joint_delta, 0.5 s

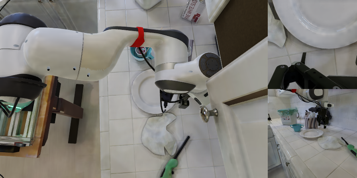R joints 1 47 1 -67 0 116 5, 766 22 55, 2 2 -100, 8 100 2, 91. Camera 574 -157 824, -1 23 -97, 100 6 0

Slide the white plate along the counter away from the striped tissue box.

R504547493574494461514500
